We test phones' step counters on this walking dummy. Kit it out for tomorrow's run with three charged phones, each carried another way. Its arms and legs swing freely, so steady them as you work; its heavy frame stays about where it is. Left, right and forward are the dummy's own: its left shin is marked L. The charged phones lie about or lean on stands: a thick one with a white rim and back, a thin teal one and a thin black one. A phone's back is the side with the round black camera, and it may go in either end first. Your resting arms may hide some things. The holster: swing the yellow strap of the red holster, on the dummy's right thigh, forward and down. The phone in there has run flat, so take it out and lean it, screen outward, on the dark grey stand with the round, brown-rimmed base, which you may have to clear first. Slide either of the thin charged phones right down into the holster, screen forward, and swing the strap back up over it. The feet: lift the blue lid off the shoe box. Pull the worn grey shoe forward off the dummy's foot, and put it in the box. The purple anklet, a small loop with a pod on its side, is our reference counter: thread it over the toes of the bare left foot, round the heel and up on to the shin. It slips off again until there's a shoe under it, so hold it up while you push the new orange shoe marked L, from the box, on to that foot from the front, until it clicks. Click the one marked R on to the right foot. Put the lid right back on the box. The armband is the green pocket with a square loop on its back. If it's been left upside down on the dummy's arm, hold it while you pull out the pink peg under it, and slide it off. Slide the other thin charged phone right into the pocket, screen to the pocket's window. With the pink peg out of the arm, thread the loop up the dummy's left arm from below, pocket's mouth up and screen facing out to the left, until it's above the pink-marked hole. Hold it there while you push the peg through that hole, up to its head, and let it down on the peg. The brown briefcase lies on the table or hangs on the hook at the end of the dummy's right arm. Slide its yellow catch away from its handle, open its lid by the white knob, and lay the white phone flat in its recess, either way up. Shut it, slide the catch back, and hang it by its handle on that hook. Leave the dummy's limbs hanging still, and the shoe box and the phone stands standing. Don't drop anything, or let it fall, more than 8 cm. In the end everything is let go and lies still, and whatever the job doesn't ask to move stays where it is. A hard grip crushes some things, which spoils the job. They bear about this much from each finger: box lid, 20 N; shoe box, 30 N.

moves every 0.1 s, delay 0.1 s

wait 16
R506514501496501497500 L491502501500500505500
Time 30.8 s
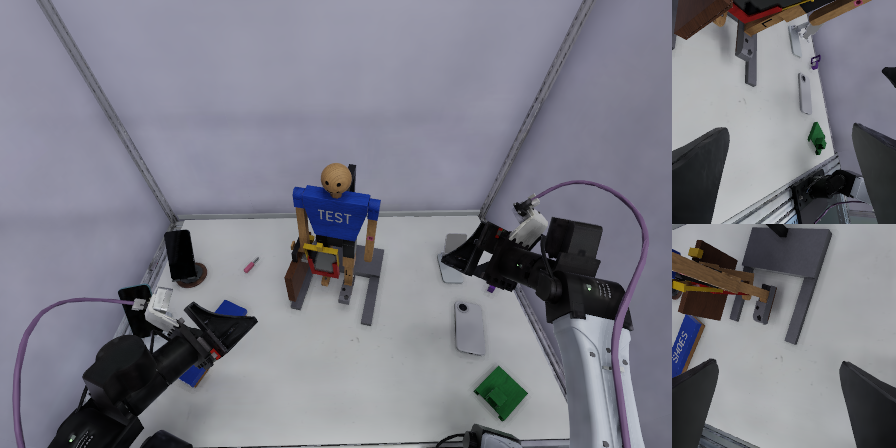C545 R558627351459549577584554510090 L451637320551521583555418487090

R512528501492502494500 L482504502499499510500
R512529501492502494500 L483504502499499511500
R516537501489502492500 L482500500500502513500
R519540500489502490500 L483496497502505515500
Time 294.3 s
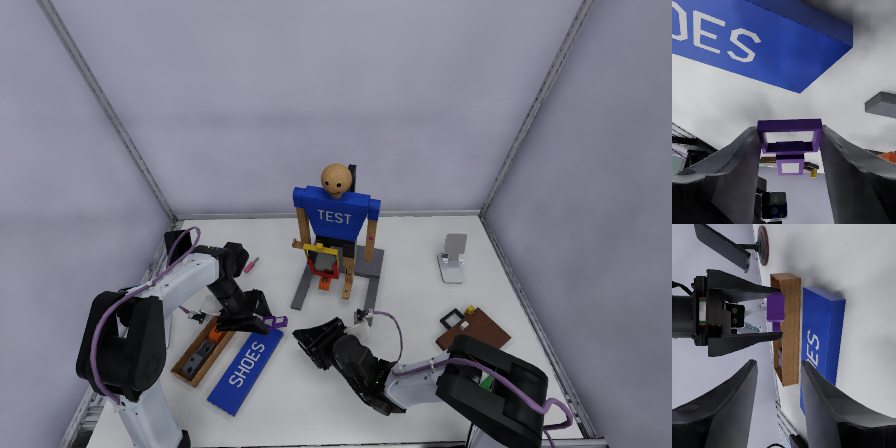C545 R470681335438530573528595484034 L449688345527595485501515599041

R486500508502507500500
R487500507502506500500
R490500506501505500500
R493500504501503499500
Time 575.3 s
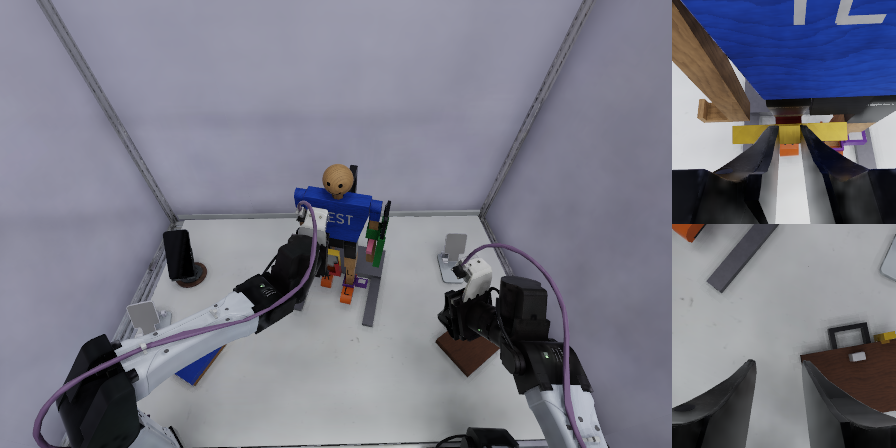C545 R555655338466558574591500541036 L487642372522528593597501477014

L501491505
L501491505503500498500
L501491505503500498500
L501491505503500498500
L501491505503500498522
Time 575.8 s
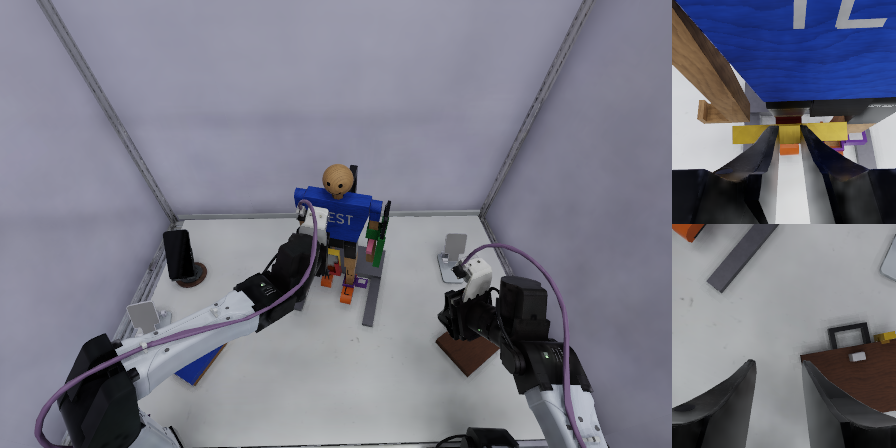C545 R555655338466558574591500541036 L487642373522529593597501477014

L501492505503500498522
L501493504502500498518
L503499499
L504503496
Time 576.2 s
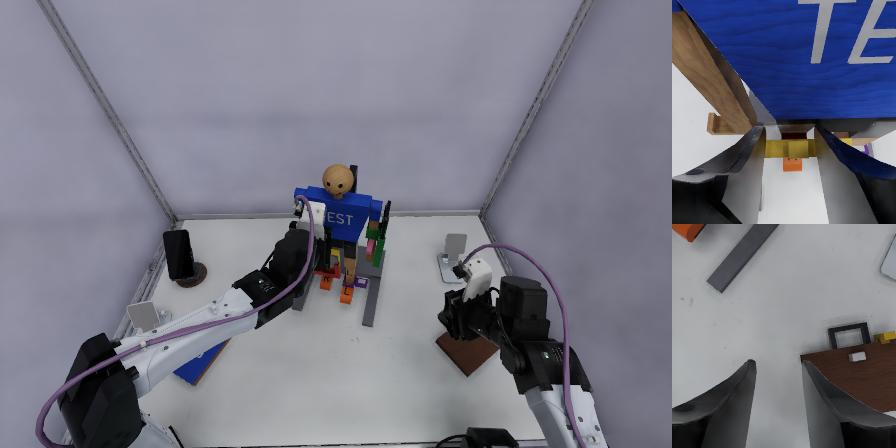C545 R555655338466558574591500541036 L486639375521525594598500478035

L504504496
L503504496
L503504497
L502504498
L501504498
L501504498
L501503498
L501504498
L500503498
L500503498
L500503498
L500503498
L500503498
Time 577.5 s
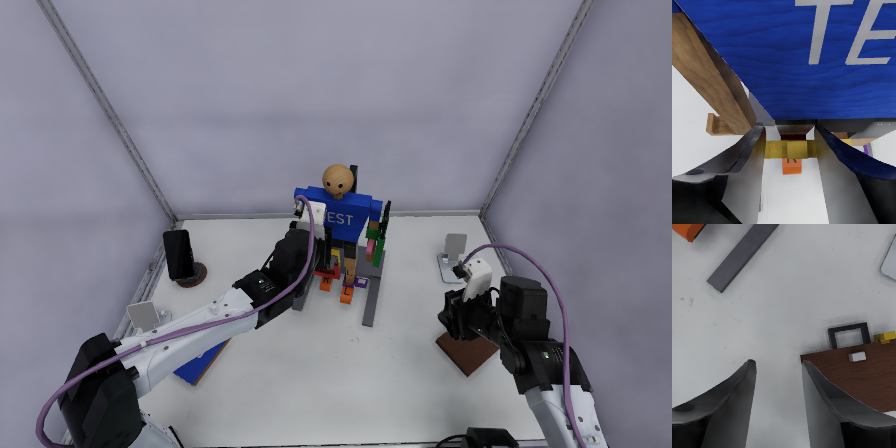C545 R555655338466558574591500541036 L486639375521525594598500478035

L499503499
L498503501
L498502501
L498502501
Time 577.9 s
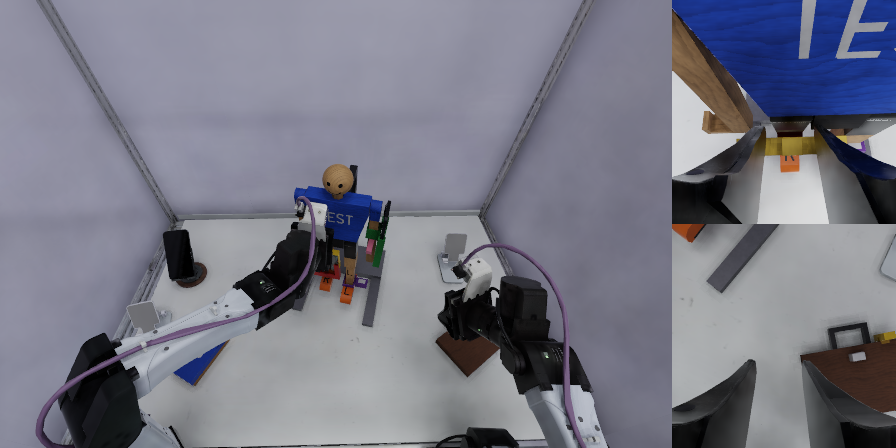C545 R555655338466558574591500541036 L487639374522526594597500477035

L498502501
R509511502497498498500 L496498486
R519520503494497497500 L494495471
R517520503494496497500 L493494472
R518525501494493496500 L481489471499500499540
R517530500492490496500 L469489475498499499540
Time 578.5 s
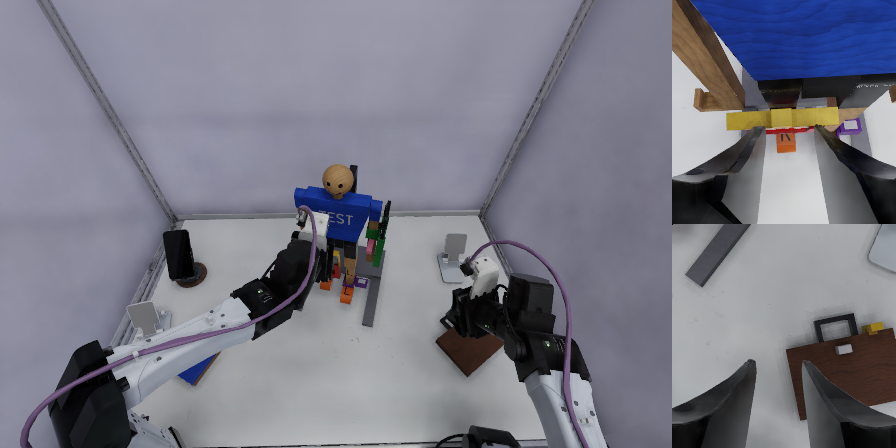C545 R562659340469562572592500539036 L487641368524529593597501475041

R519531499492490496500 L461497476497499501540
R523537498490490495500 L457500478496500501517
R520537498490488495500 L456504480495501501512
R520535498491488496500 L455508481494502502500
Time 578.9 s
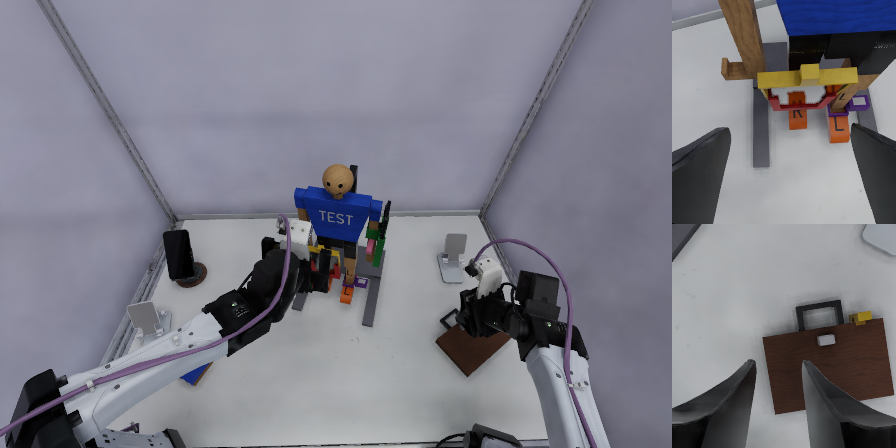C545 R570667342469568566590499543036 L477640360523532592597501475089

R521535498491488496500 L456510480494502502500
R521532498492489496500 L457510479494503503500
R521529500492489496500 L458510479494504503500
R519524500493489496500 L458511479493505504500
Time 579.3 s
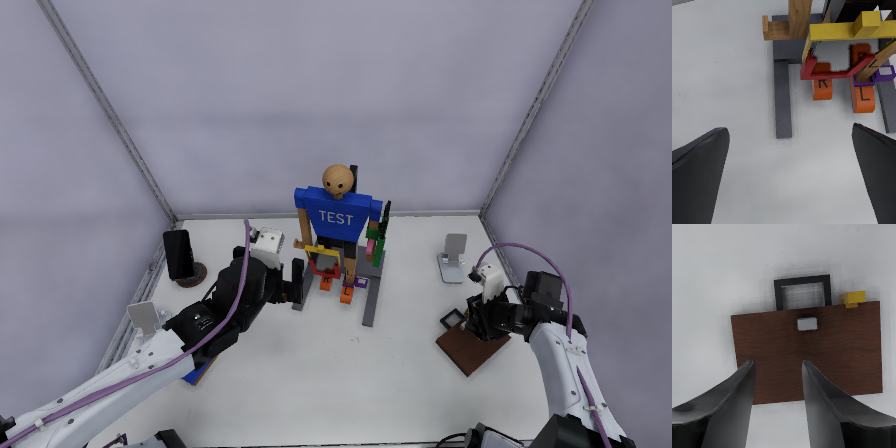C545 R579678343469576557588500548036 L464643354523537590597499475090

R517521500494490497500 L458512478493505504500
R514520498495491497500 L460513478493506505500
R507513496496493499500 L461515476493506505500
R501508496497494500500 L461515476493507505500
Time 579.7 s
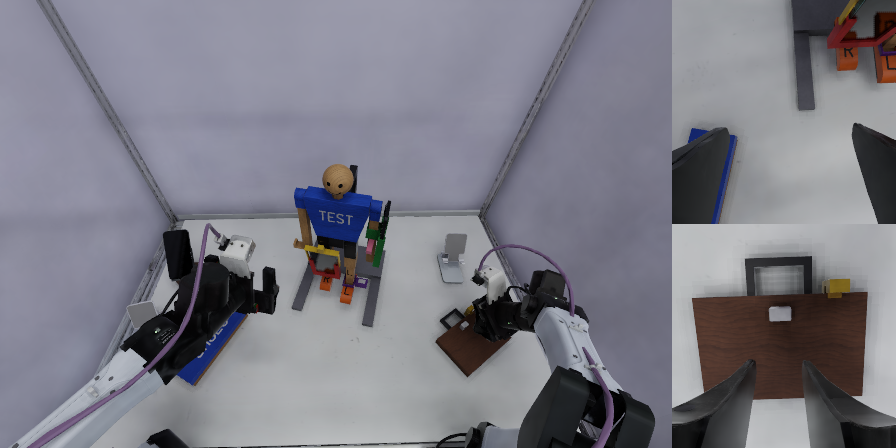C545 R586685345468580551584500554036 L450645348523543587597498475090

R497502496498496500500 L461516476493507505500
R496500495498497501500 L462516476493508505500
R495501494498498501500 L466516477493509505500
R495502494498498501500 L473515478493509505500
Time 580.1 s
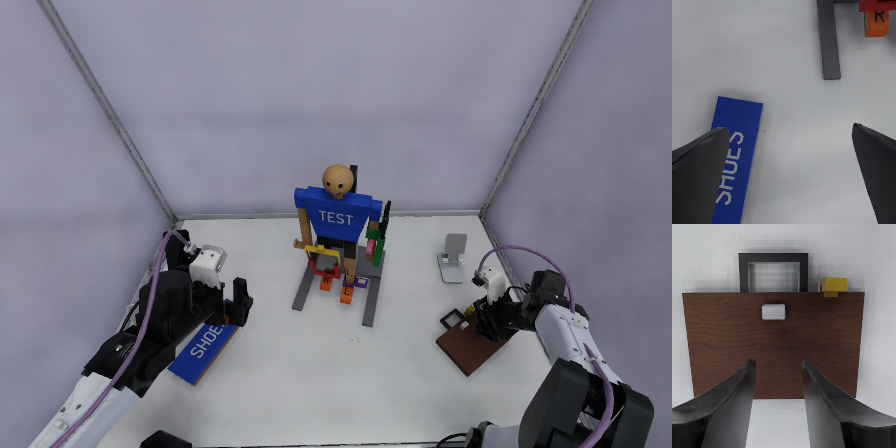C545 R587686345468581550583498556036 L436648342523549584597499475090

R495502494498498502500 L480513480494509504500
R495501495 L486512483495509503500
R496501496 L488510485497509503500
R497500498 L490508488498508502500
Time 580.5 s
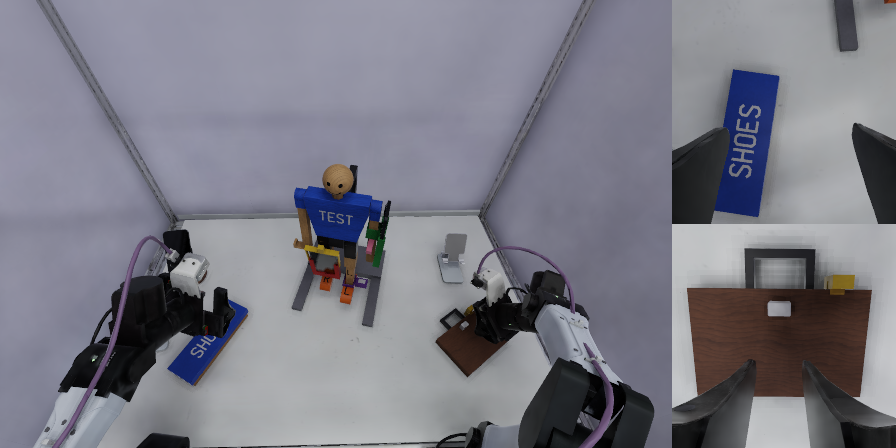C545 R586686344467581548582500557036 L428651337524554580596499472090

L493506489498507502500
L495504491499506502500
L496504492499506502500
L495502493500505502500
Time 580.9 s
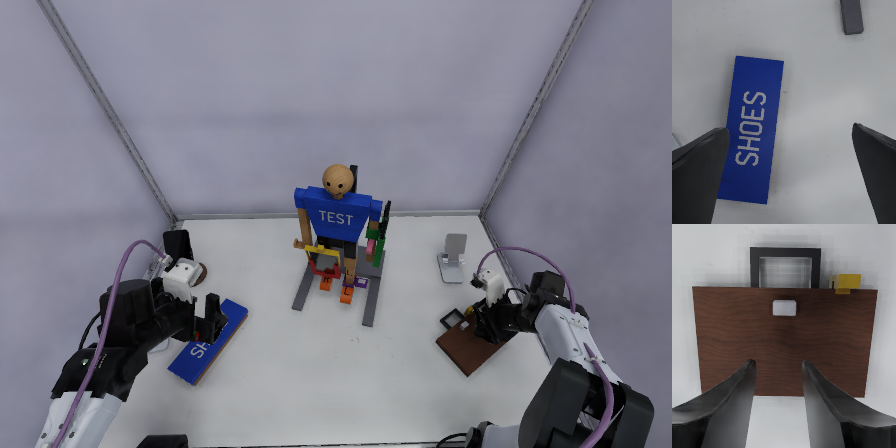C545 R586686343466581547582501557036 L425653335526557578595499470090

L493502493500505501500
L496501494500504501500
L499500496501504501500
L502499497501505501500
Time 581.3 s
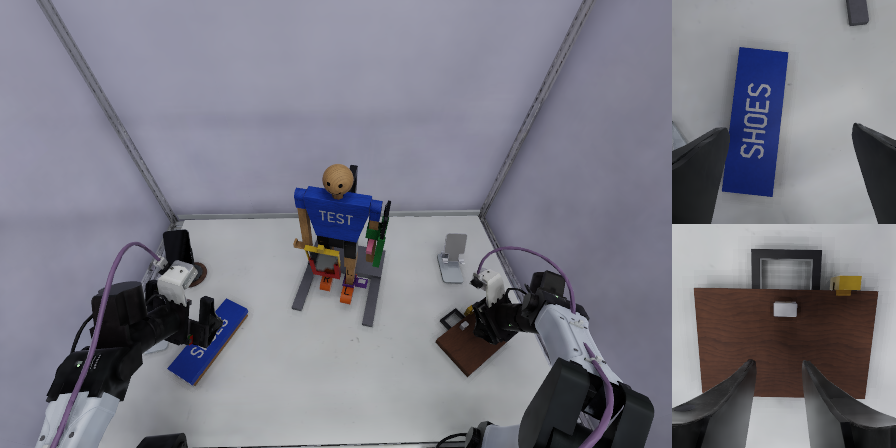C545 R586686343466581547582501558036 L422654333526558577595498469090

L502498498502504501500
L502498498502504501500
L501498498502503501500
L501499499
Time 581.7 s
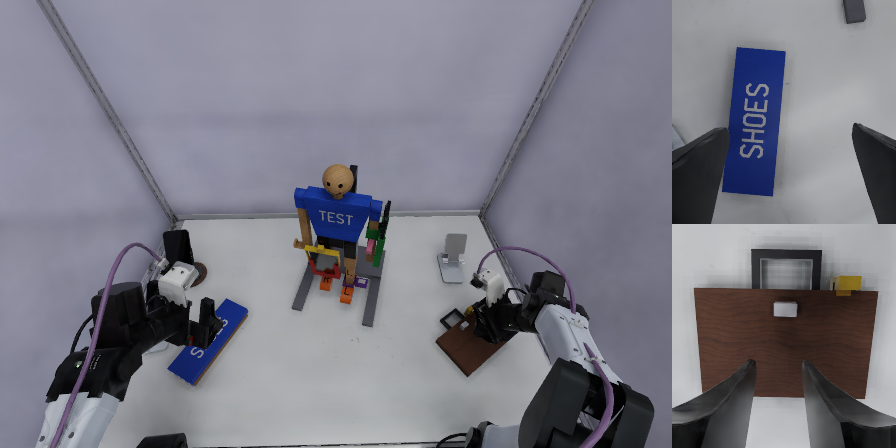C545 R586686343466581547582501558036 L423654333527558577594499467090

hold
hold
hold
hold
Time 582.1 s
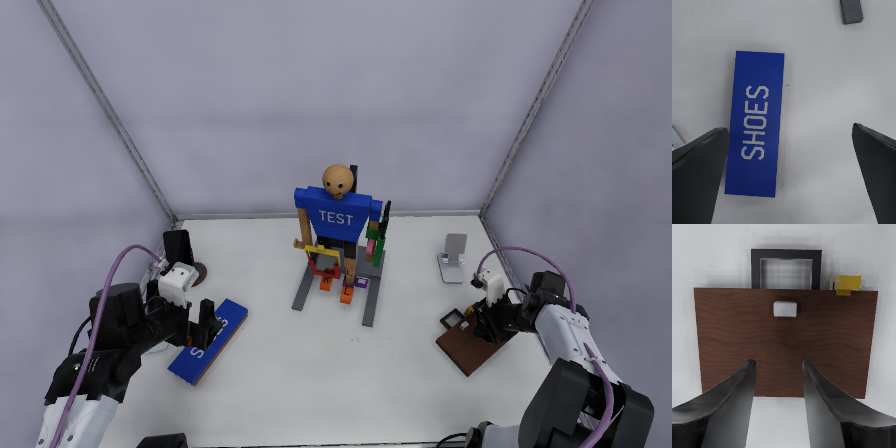C545 R586686343466581547582501558036 L423653333529557577594500465090

hold
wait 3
R497509508
R495516514
R493522517
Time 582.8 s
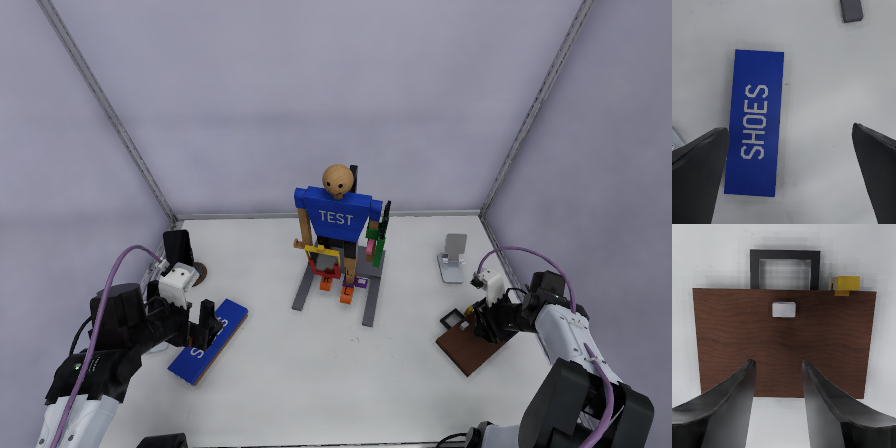C545 R586686344466581548582500558036 L423654332529558577594500465090

R491526514
R492525511
R495520510
R497517508498502499500
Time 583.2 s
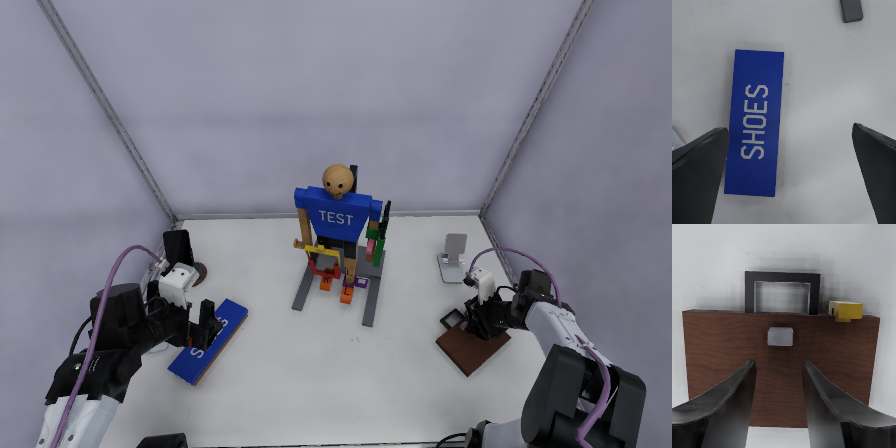C545 R583691349464580548581500559036 L423654332529558577594500465090

R498516505498502498500
R498516504497502498500
R498517503497502499500
R498518503497502499500
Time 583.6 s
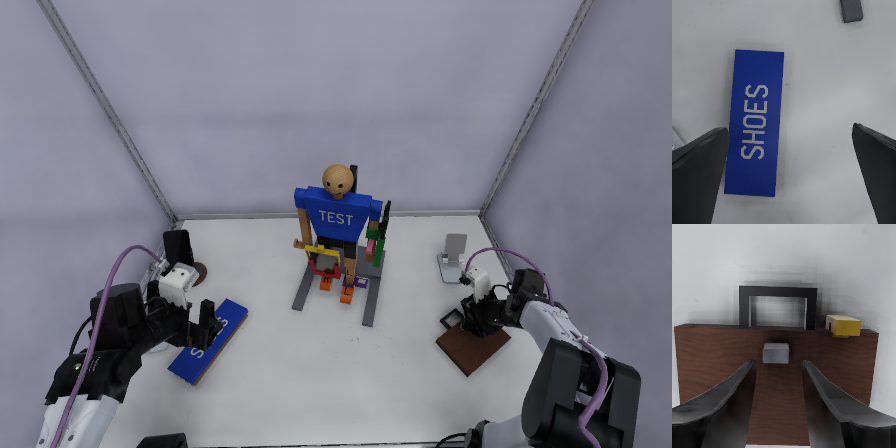C545 R582693351465579549581499559036 L423654332529558577594500465090

R498517502497502499500
R498514500497502499500
R499512499497502499500
R500511498497502499500
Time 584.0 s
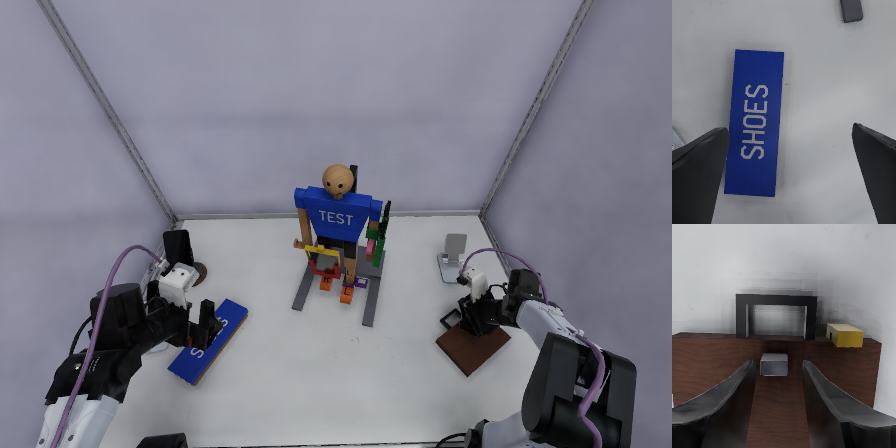C545 R582695352465579550581499559036 L423654332529558577594500465090

R500511497496502499500
R499511496496502499500
R499511496496502499500
R499509496496502499500
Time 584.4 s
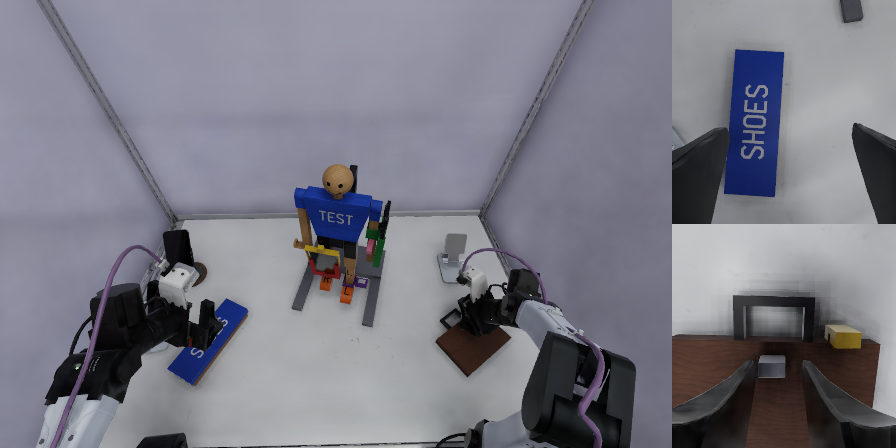C545 R582696352465580549581500558036 L423654332529558577594500465090

R500506498
R501502500
hold
R500499500500500500494
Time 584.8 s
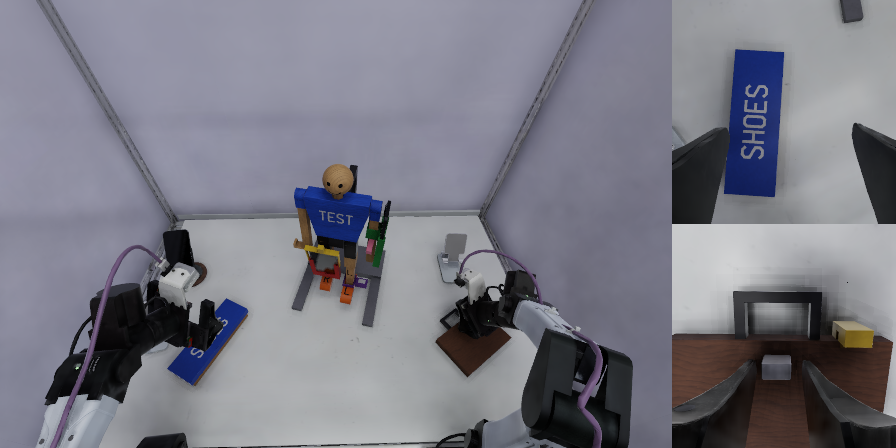C545 R582698352467581548582501557036 L423654332529558577594500465090

R500499500500499500494
R499499500500499500488
R500499500501499500488
R500499500501499500488
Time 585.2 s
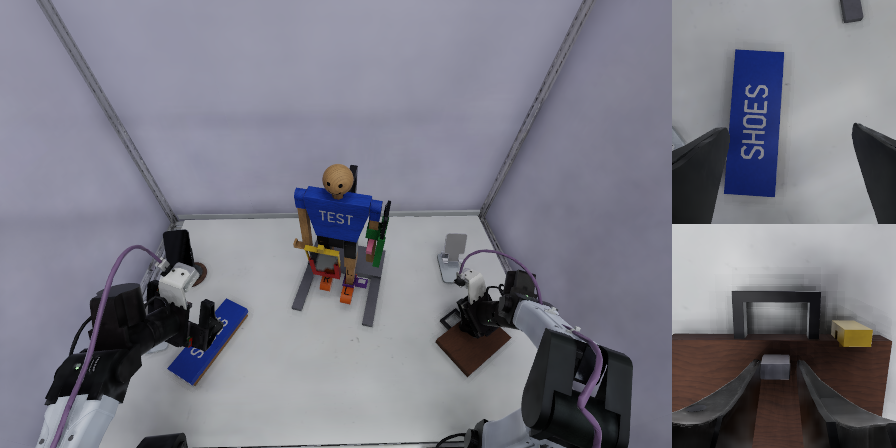C545 R582698352467581548582501557025 L423654333529557577594500465090

R500499500501499500488
R500499500500499500489
R500499500500499500494
R500499500500499500494
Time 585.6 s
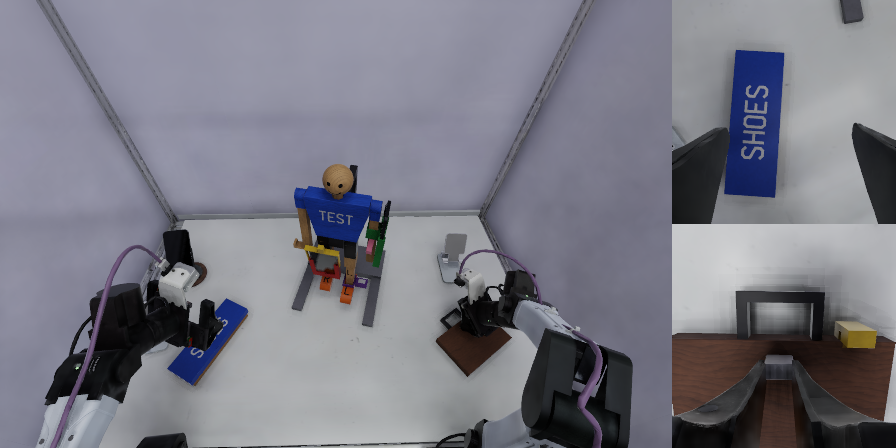C545 R582698352467581547582501557020 L423654333529557577594500465090

R500499500500499500494
R499499500500499500504
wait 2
R500499500500500500490 L507495500499503496487
L515490499499507492487
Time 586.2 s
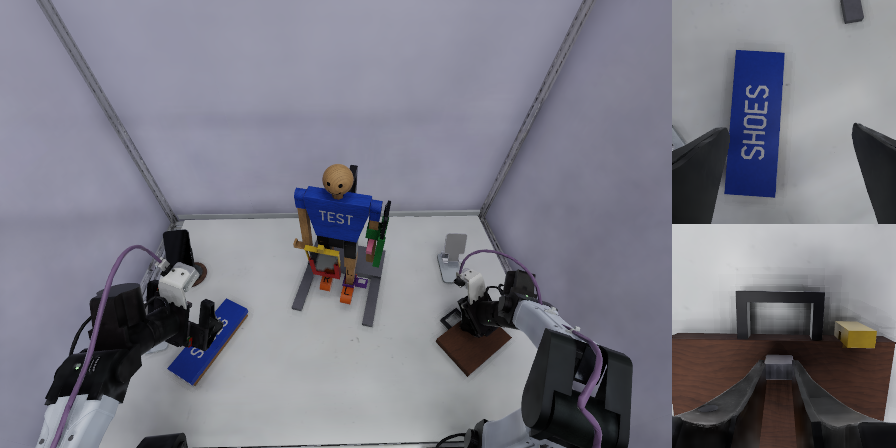C545 R582698352467581547582501557020 L423654333528557577594500465088

L525482499499512486490
L534474498500516481500
R500486500 L539467498500518478500
R500472500 L542464496500520477500
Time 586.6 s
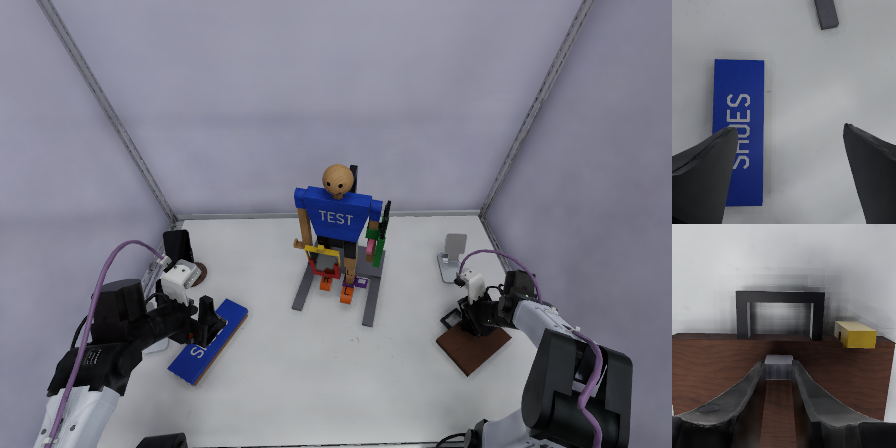C545 R582698352467582547582501557020 L428652333540556573590490458077

R495459499501499502490 L544463495501521476500
R491449499502499504490 L545460495502521476500
R481446499505498508490 L543461494502521477500
R470447498506497512490 L540462494502520479500
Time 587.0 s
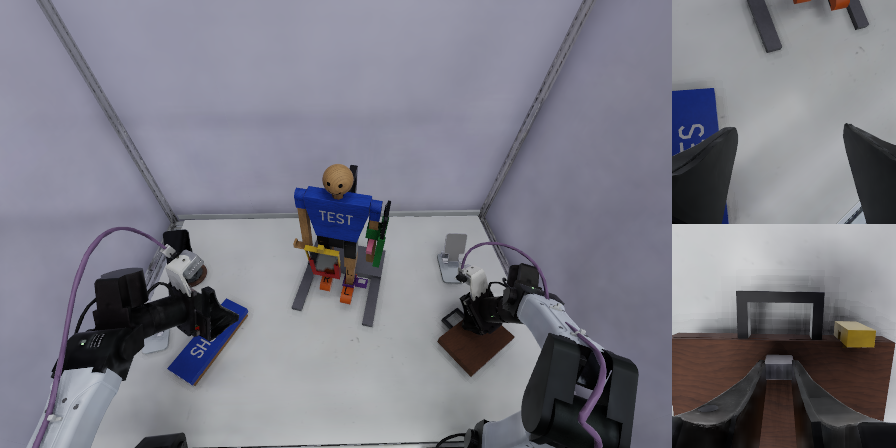C545 R581691350465583543582505558020 L437647334560547565580472447077

R462455496506496516490 L535464494502518481500
R456458494505496519490 L534465493503517482500
R455457495505496521490 L533465493503517482500
R456455497506497521490 L532465493503517483500
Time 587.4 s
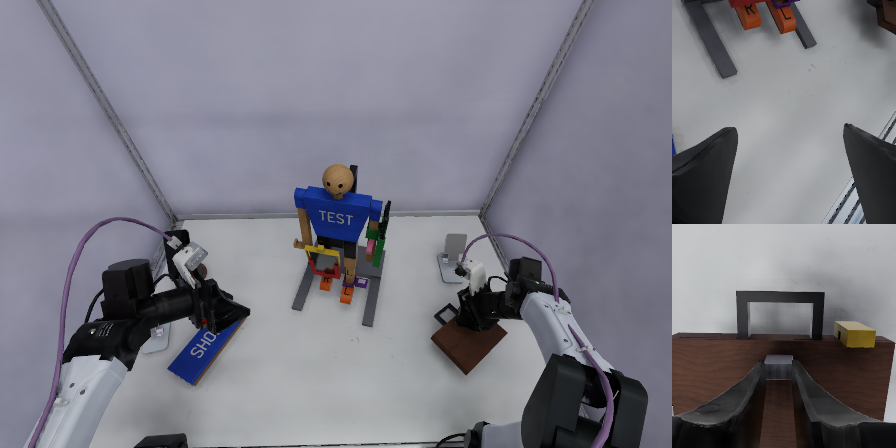C545 R572682347454578542578513562020 L445641334574536556567460437077

R455452498507497522490 L531467493502517483500
R453451497507497522490 L530469492501517483500
R453451497506497523490 L529471491500517484500
R453450496505497524490 L529473490500517484500
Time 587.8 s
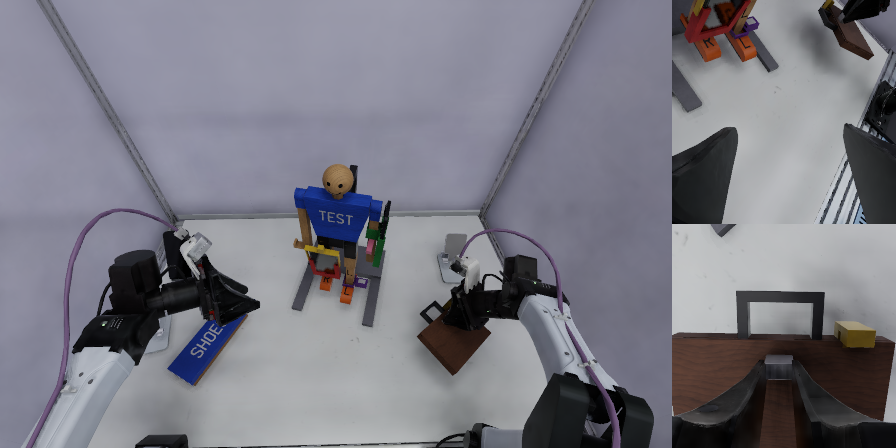C545 R561675344441570541572523565020 L453634335585523548553453429077

R453450496505496524490 L529477490499517484500
R454450495505496524490 L527479490499516485500
R453448495505496525490 L527478491499516485500
R452447495506496526490 L526476491499516485500
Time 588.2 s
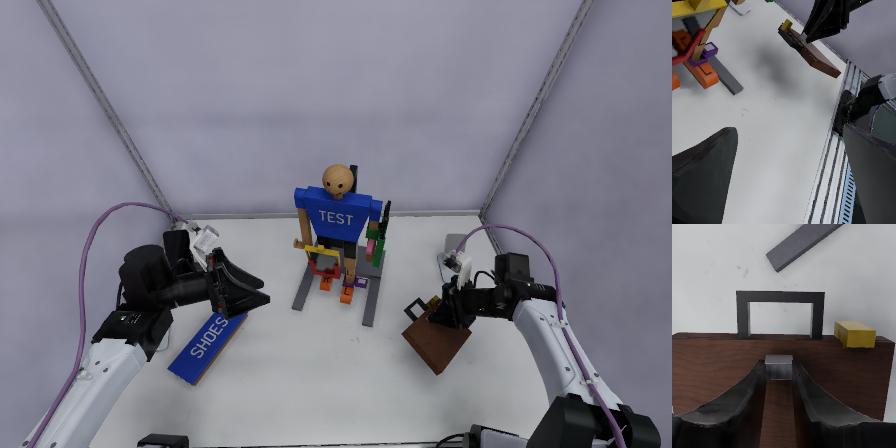C545 R549667342429559538565534568020 L460629335592511537536446424077

R454449496506496525490 L525477491500516485500
R453450494506495526490 L524477490500515485500
R453452492505494526490 L524476490500515485500
R455454492504494526490 L523475490501514486500
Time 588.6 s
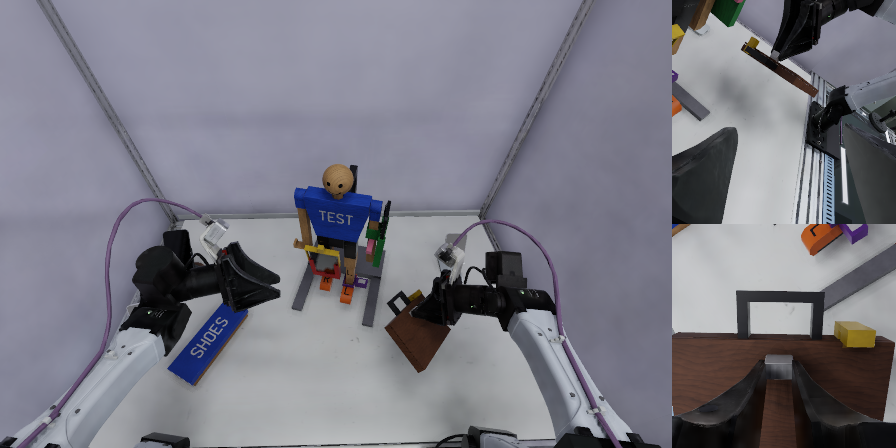C545 R536657340419545537556543571020 L468625335597497525519441421077

R455451492505494526490 L521476490501513487500
R456449493505494526490 L518478490501512488500
R458447493506493525490 L515480490501510489500
R458444492507493525490 L510484492501507493500
